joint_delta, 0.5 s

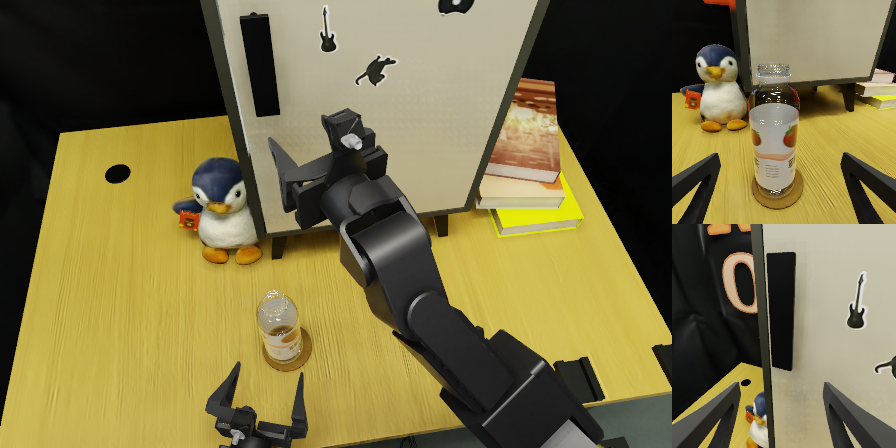R joints -31 3 36 -113 -8 -21 47, 498 5 491, 93 38 0, 38 -93 0, 63. L joints -10 -16 -33 89 13 14 19, 357 91 139, 95 -32 0, -32 -95 1, 94. Camera 105 27 906, 55 -8 -83, -15 -99 0

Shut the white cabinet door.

R501500500500501500500501 L496498502501492506500501
